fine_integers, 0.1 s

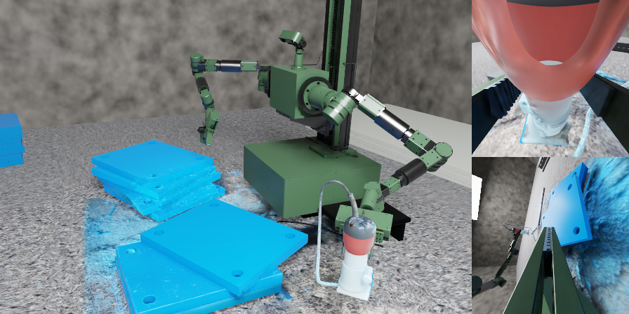R 436 -21 368, 28 88 -37, 24 -44 -86, 0. L 289 925 330, 67 69 -27, 72 -69 1, 64. Camera 938 1742 965, -32 -88 -34, -94 34 0
43593,-2054,36804,-19799,-630,-4494,0,28906,92476,32995,-20092,-8671,-15323,6400

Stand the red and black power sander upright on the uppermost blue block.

43603,-2047,36815,-19797,-634,-4501,0,29079,91432,32410,-20240,-8574,-15139,2294
